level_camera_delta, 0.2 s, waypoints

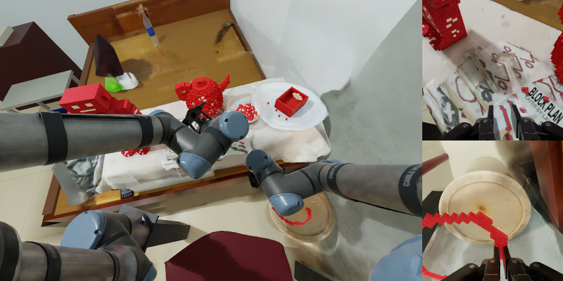R 222 764 152, 48 87 -10, 23 -1 97, 8. L -150 586 330, -52 78 35, 59 3 80, 26. Camera 654, -12 88 47, 99 14 0

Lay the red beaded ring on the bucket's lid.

R510522494500488500492 L493503503501494501499
